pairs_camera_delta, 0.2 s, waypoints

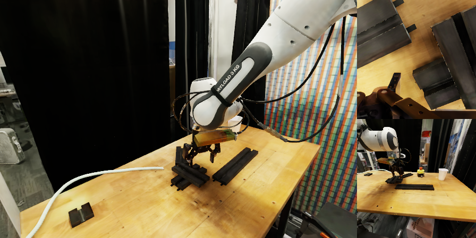R 94 185 710, 4 93 36, -96 14 -25, 83. Camera 477, -4 -94 -35

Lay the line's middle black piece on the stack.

position x=+54 y=-8 z=-13 rotation rx=+0.0 ry=+25.2 rz=+9.5 grip=-1
